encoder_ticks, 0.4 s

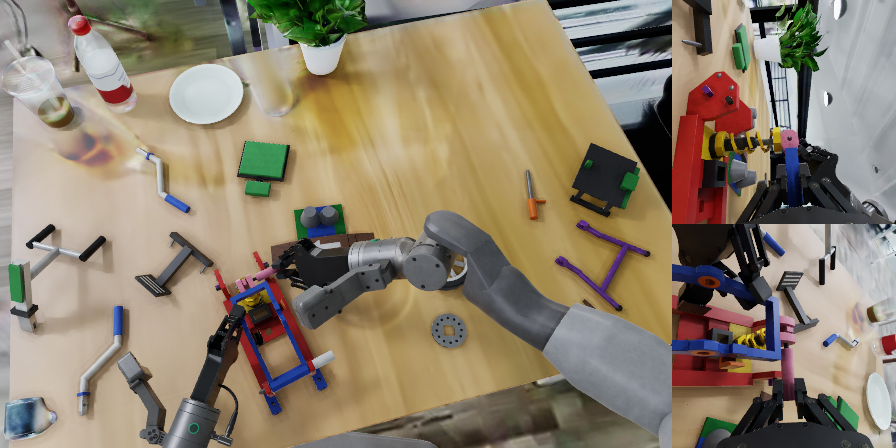R joints 49 22 -78 -76 -9 -16 30, 400 139 107, 5 85 -52, 60 39 70, 11. L joints 29 48 40 -105 -130 -29 -45, 327 194 100, 98 -21 0, 1 1 100, 12. Camera 123 25 878, 43 4 -90, 10 -100 0
2610,2293,1159,1178,1942,1866,2390,11,2372,2589,2502,856,566,1719,1538,12

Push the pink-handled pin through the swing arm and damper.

2607,2288,1158,1173,1940,1873,2388,0,2372,2589,2501,857,567,1719,1538,0
